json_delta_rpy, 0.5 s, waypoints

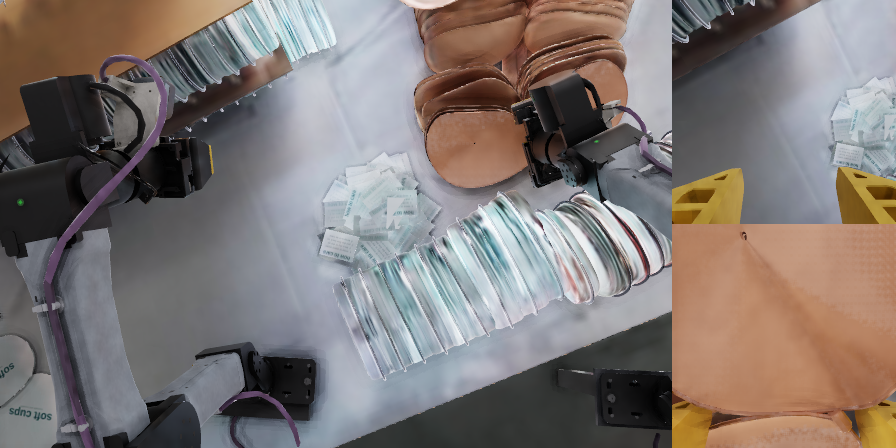R 385 -119 49, 44 20 -88, -82 -30 -48, 71. L 276 336 298, 46 -9 -88, -3 -100 9, 43. Camera 54 20 932, 21 18 -96, 4 -98 -17

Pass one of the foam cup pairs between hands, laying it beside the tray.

{"right": {"position": {"x": -19.8, "y": 0.8, "z": 75.4}, "rotation": {"roll": -2.1, "pitch": 2.7, "yaw": 3.6}, "grip": 0.63}, "left": {"position": {"x": -0.9, "y": -56.7, "z": -17.4}, "rotation": {"roll": -15.2, "pitch": -5.7, "yaw": -2.1}, "grip": 0.45}}
